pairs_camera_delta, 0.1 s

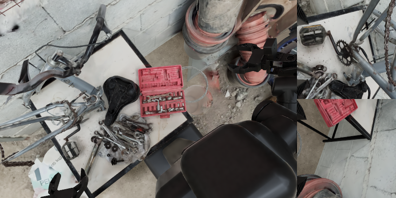R 378 -200 838, -70 -30 65, 51 -85 16, 94. L -326 295 762, -14 -65 75, 98 -19 2, 94. Camera 965, 0 -17 -99

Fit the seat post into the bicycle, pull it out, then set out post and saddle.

L: position x=+12 y=-39 z=+19 rotation rx=-5.2 ry=+1.9 rz=+7.8
